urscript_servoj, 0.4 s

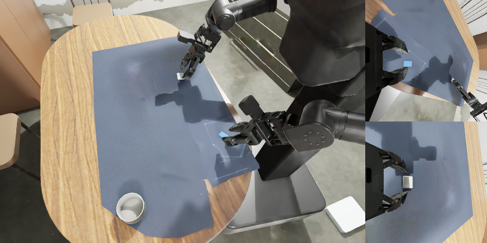R joints 35 -22 -14 -109 -25 44 3, 249 -405 20, 49 -3 -87, -6 -100 0, 67. L joints 41 20 -32 -122 -22 35 -13, 139 6 51, 40 -47 -79, -77 -64 0, 49. Camera 390 397 749, -10 -57 -82, -99 17 1
servoj([0.6050, -0.3788, -0.2384, -1.9051, -0.4414, 0.7653, 0.0460]) # right
rq_move(74) # right
servoj([0.7205, 0.3429, -0.5580, -2.1296, -0.3869, 0.6124, -0.2244]) # left
rq_move(124) # left

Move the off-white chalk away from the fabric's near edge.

servoj([0.6052, -0.3795, -0.2381, -1.9050, -0.4425, 0.7649, 0.0451]) # right
rq_move(75) # right
servoj([0.6730, 0.3472, -0.6031, -2.0634, -0.3469, 0.5950, -0.1675]) # left
